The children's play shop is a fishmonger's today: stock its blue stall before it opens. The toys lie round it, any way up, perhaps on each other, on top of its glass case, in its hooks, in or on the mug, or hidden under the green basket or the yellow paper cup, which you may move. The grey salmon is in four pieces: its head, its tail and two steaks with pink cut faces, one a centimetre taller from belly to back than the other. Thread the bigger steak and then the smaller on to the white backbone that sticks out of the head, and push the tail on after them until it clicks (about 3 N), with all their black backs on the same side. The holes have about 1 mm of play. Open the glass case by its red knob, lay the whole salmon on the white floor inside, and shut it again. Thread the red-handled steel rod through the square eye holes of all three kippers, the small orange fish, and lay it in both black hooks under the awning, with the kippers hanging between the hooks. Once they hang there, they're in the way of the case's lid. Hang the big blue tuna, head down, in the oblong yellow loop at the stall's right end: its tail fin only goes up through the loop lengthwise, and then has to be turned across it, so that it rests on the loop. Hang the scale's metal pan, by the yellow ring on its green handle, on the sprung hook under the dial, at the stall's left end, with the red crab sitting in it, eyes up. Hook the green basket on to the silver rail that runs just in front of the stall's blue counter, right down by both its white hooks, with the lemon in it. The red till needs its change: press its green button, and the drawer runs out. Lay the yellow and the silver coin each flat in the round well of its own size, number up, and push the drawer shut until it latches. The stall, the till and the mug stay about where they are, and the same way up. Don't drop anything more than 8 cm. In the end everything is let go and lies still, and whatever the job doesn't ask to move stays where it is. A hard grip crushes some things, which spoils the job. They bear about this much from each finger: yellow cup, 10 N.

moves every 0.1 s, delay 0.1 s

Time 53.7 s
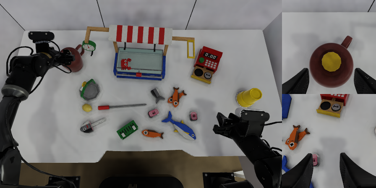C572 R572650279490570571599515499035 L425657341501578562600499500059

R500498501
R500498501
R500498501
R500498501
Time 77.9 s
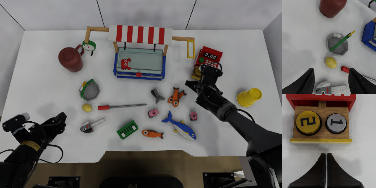C572 R568684320521582553594499465000 L433649277509569572586459529044

R496494501502498502500
R497497501
R499499500
hold
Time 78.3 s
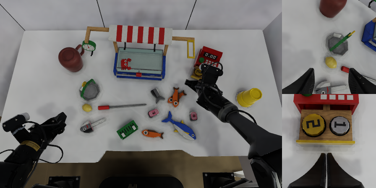C572 R566682321519581555594501466000 L433649277509569572586459529044

hold
R502508504
R504516509
R507517515
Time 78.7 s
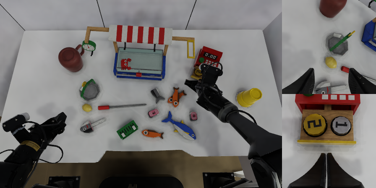C572 R566683322518581556595501468000 L433649277509569572586459529044

R510515520
R512506525
R512500527
R509500520
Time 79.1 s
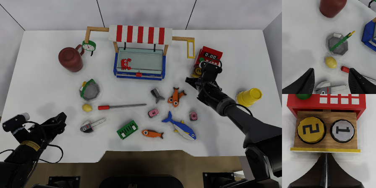C572 R569687327518581555594501467000 L433649277509569572586459529044

R508500517
R507501516501501500500
R507500517
R506500515
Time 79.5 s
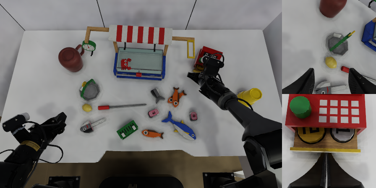C572 R571686332518581556594501467000 L433649277509569572586459529044

R506501513
R505501512
R506501512
R506500512
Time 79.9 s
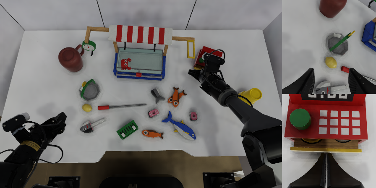C572 R572686335518581556594501467000 L433649277509569572586459529044

R506500511
R504501508
R503501505
R503501504
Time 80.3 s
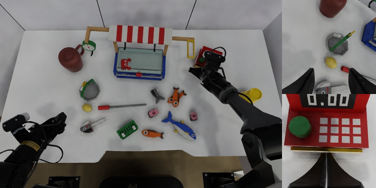C572 R573686337518581556595502467000 L433649277509569572586459529044

R503501504
R503501504
R503500504
R503500503
R503499502
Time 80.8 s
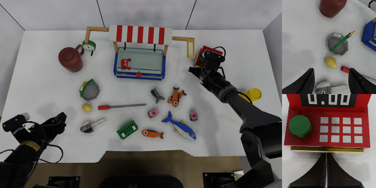C572 R573687338518581556594502467000 L433649277509569572586459529044

R503499501
R502500500
hold
hold
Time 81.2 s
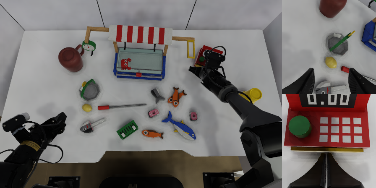C572 R573687338518581556594502467000 L433649277509569572586459529044

hold
R498488495
R495476490
R489465484501498500500
R482459479503496500500
R471458470504492500500
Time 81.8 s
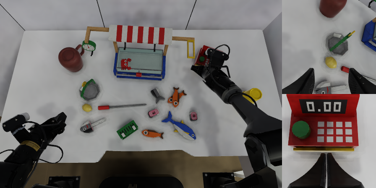C572 R573679336519580557594502466000 L433649277509569572586459529044

R464460462505490500500
R460463455505488500514
R460464452506487500508
R464471456506488499518
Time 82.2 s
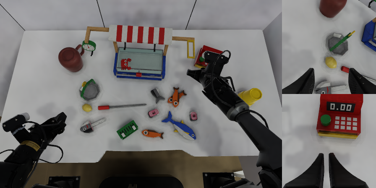C572 R561663324511575565598504478010 L433649277509569572586459529044

R468478460506489500513
R471483462505490500508
R481490473503493500500
R481492473503492500520
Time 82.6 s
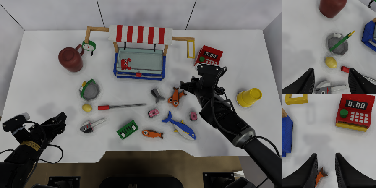C572 R552655313503571571599505490023 L433649277509569572586459529044

R477493469503490500520
R472492464504488500510
R479495473502491500500
R478498473502491501522
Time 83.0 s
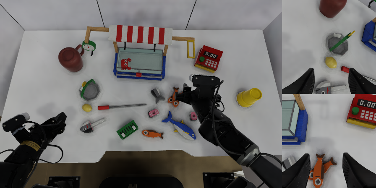C572 R545651304495567574600506500042 L433649277509569572586459529044

R475500471502490501522
R469501465502488501511
R477501474502491500500
R477504475501490500522
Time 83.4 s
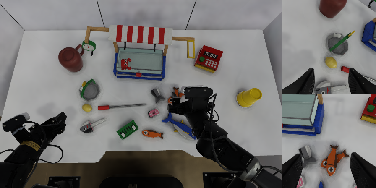C572 R536650296485565575599508512064 L433649277509569572586459529044

R474506473501489500522
R468508469501487500511
R476507476501490500500
R476508478500491499515
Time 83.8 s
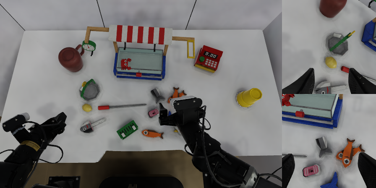C572 R527651288476564573597509524085 L433649277509569572586459529044

R473511477500490499515
R466515473499488498508
R475514479499490498500
R474517480499490497500
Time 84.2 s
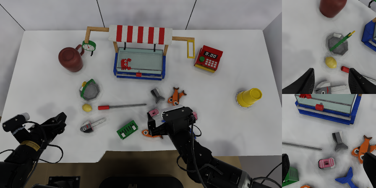C572 R518653282469563571594509534099 L433649277509569572586459529044

R471520479499490497500
R465523476498488496500
R473517481499491497500
R472517482499490498500
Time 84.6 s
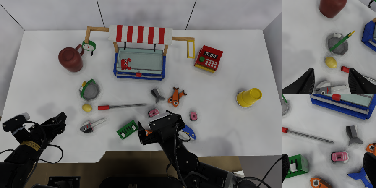C572 R511658277466566567591505541100 L433649277509569572586459529044

R467519482499490498500
R464521480498489498500
R470517482498491498500
R475516484498492499500
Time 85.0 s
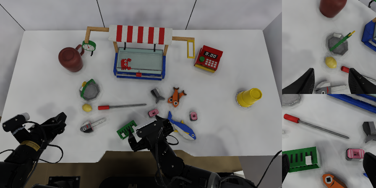C572 R502664273462567564587503549100 L433649277509569572586459529044

R479515487499493499500
R481515487499493499500
R483514488499494499500
R484511489498494499500
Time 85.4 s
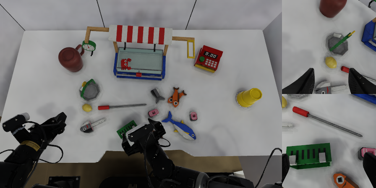C572 R497668271460568561585501553100 L433649277509569572586459529044

R487509490498495499500
R488508490499496499500
R490509490499496499500
R490509490499496499500
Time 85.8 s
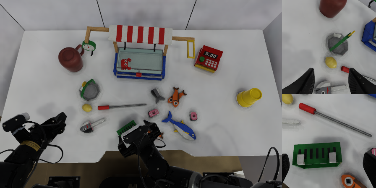C572 R494670269459569560583501555100 L433649277509569572586459529044

R490509490499496499500
R492506491499496500500
R494504492499497500500
R496503493
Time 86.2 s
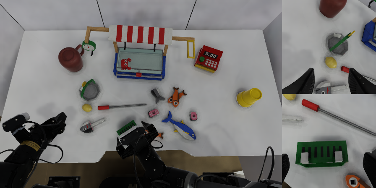C572 R492672269459570559582501557100 L433649277509569572586459529044

R496503493
R496503493
R497503493
R497502494
R499502496
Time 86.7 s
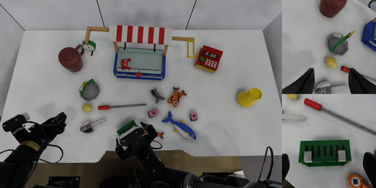C572 R491672268458570558582501558100 L433649277509569572586459529044

R500502498
hold
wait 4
R498507506
R495512510
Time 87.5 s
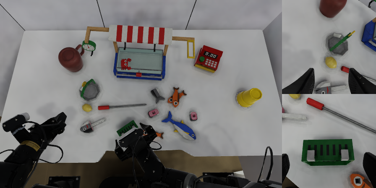C572 R491673267458570558581501558100 L433649277509569572586459529044

R494511510
R494508512
R494505512
R494504512
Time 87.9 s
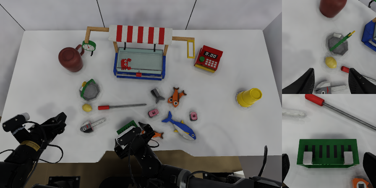C572 R490678269458571557581500559100 L433649277509569572586459529044

R494503510501501502500
R494501509
R494500509
R494500509
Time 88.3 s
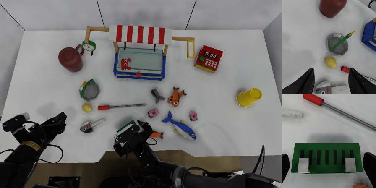C572 R489680271458571557581500559100 L433649277509569572586459529044

R494501509
R495499508
R496497506
R497496505
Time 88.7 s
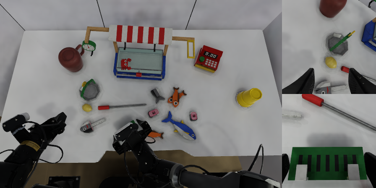C572 R487682272458571557581500559100 L433649277509569572586459529044

R498495505
R498495504
R498495504501501501495
R499496504501501501495
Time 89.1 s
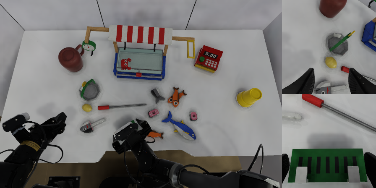C572 R487681273458570557581501559098 L433649277509569572586459529044

R500498503501501500490
R501499502501501500490
R501499501501501500490
R501500501500501500490
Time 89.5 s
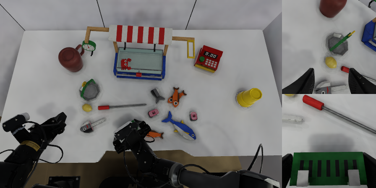C572 R487681273457570557581501559084 L433649277509569572586459529044

R501500501500500499490
R501500501500500499490
R501500500500500500490
R501500500500501500495
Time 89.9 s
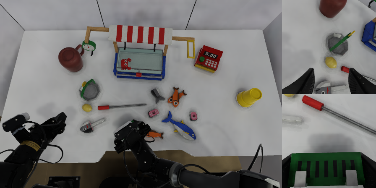C572 R487680273458570557581501559078 L433649277509569572586459529044

R501500500500501500495
R501500500500500500495
R500500500500500500505
hold
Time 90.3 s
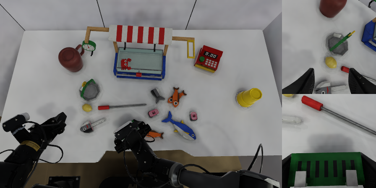C572 R487680273458570558581501558078 L433649277509569572586459529044

hold
R500490500
R500481500
R507477502494504502500
R514476504489508505500
R520480506484511506500
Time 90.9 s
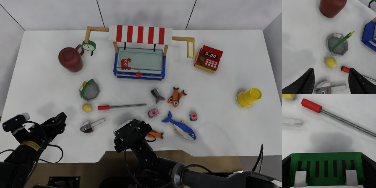C572 R489676274460573556584504554078 L433649277509569572586459529044

R522484504481512506500
R520487503480511507500
R519489502480510507500
R519492503480510506500
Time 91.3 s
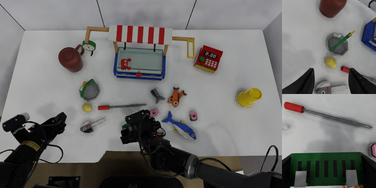C572 R497673276464582545591519538078 L433649277509569572586459529044

R519493503480510506500
R518494503480511506500
R518495504480511506500
R518496505481511506500 L513501505495505504500
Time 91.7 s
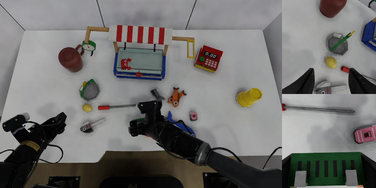C572 R504672277467590528594529518078 L433649277509569572586459529044

R519497505481511505500 L525503510491511507500
R518499506481511505500 L535504512489514511509
R518501506481511504500 L538507512489515514509
R512502504487508503500 L527506508492510511505
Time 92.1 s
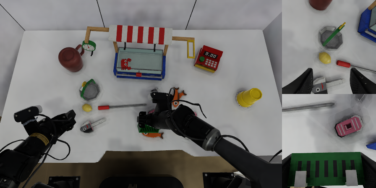C572 R511672279467593513594534497078 L443650280513577563593469519052

R511504504488508502500 L527506506495509511513
R512504505488508502500 L533508505496510512513
R512504506488508502500 L532506504497509511507
R512504505488508503500 L533507503498509512513
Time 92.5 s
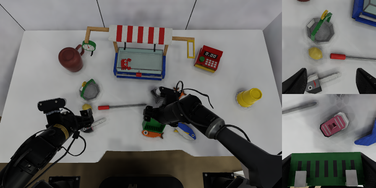C572 R516674281467594502593533483078 L454653282510582556598482508065

R512505505487508503500 L535508502500509512513
R512505505488508502500 L537508502501509512507
R513506504487508502500 L538507501503509512513
R513506504488508502500 L539507499504510511512
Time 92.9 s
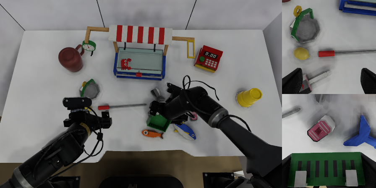C572 R521676282465593492590531469078 L466656283507583555600494497083

R513506504487508503500 L541507498505510511507
R508504504491505502500 L528505499504506508500
R502501502496502502500 L528505498505506507509
L532505496506507507509
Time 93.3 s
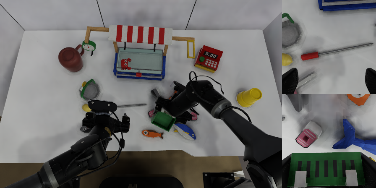C572 R524677283463592484587528459078 L478658282505582557599503486093

R498499501 L539507494508509508505
R498499501 L529504496506506506500
R498499501 L529505495507506505500
L533505493508506505500
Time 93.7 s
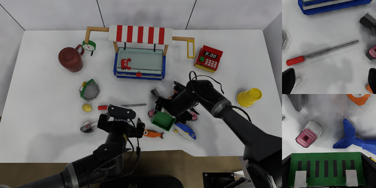C572 R524677283463591484587528460078 L489660280506579562597511477097

L540507491509508505500
L529505494508506504500
L529505493508506503500
L532506491509507503500
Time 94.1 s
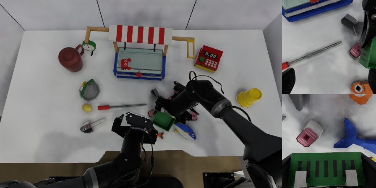C572 R524677283462591484587529460078 L499663277508575566594517470097

L536507489509508503500
L529505491508506502500
L524504492507504501500
L521504493507503501500
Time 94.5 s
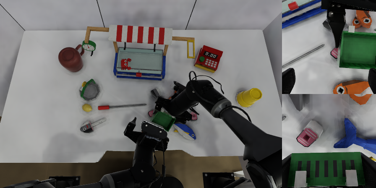C572 R524677283462591484587529460078 L510666273512570571590522463097

L519504493506503501500
L516503495505503501500
L513501496505503500500
L511500497505502500500
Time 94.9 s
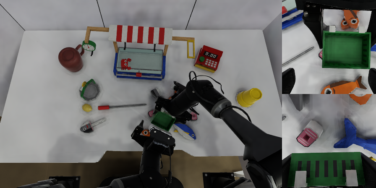C572 R524677283462591484587529460078 L515668271515567573588524460097

L511500497504502500500
L511501496504502500500
L511502493503503501500
L512503492503503501500
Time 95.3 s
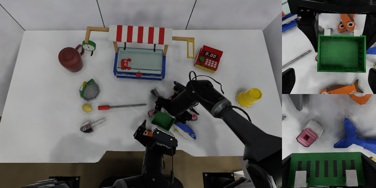C572 R524677283462591484587529460078 L517668272516565574588525460097

L511503491503503501500
L500500500500500500500
L500500500
L496499501
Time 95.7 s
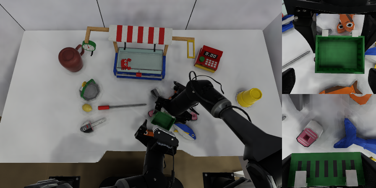C572 R524677283462591484587529460078 L518669272516565574588525460097

L496498501
L496498501
L497499501
L498499501
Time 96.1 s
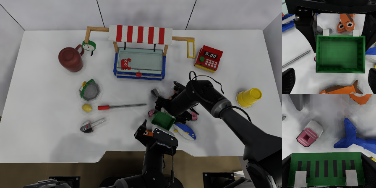C572 R524677283462591484587529460078 L517669272516565574588524460097

L498499501
R498498503 L498499501
R495497505 L498499501
R494496508
R493497507
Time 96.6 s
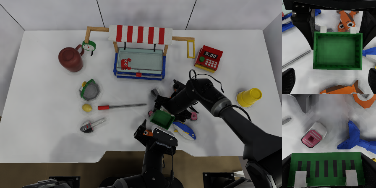C572 R522676286461591486587531460078 L517669272516565574588524460097

R494497505
R494497504
R497499500
R499501497498499498500 L500499503502501501500
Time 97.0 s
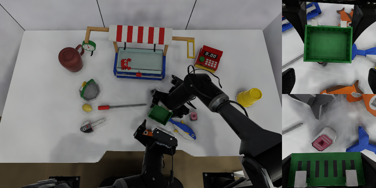C572 R520674289460591487586531459078 L517669272516565574588524460097

R500502495498499498500 L500499506503501501500
R501502495498499498500 L500499508503501500500
R501502496 L501499509503501500500
R501502496 L501500509503502500500
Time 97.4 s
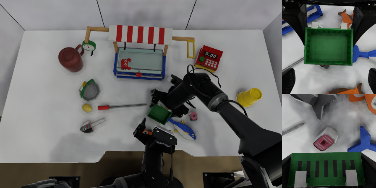C572 R520674289461591486586531459078 L516668274515563576588527460097

R501502497 L503500507503502499500
R500501498 L503501504
L503501501
L503501500
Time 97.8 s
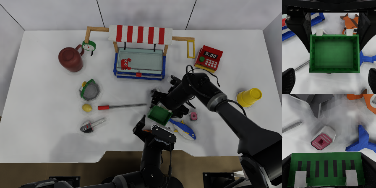C572 R520675288462591485587529460078 L516668276516561577587528459097

L503501500
L503501499
L503501500
L502501500
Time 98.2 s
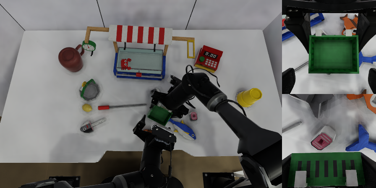C572 R520675288462591485587529460078 L516668276517561577587527459097

hold
hold
hold
hold
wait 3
